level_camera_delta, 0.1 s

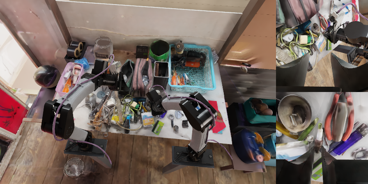R 130 1003 422, -6 94 34, 98 0 18, 14. L -64 797 487, 74 61 29, 67 -64 -38, 45. Camera 1031, 1 86 50, 100 -2 0

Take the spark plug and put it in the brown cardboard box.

R490454512507500505486 L511505497497501497506
